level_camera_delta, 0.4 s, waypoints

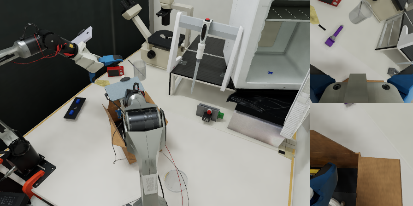R -141 761 731, -27 78 56, 89 -2 45, 28. L -203 600 834, 53 71 47, 79 -61 3, 45. Camera 820, 0 69 72, 100 1 0

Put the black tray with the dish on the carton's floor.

R502506500498501500487 L500500500501501500501
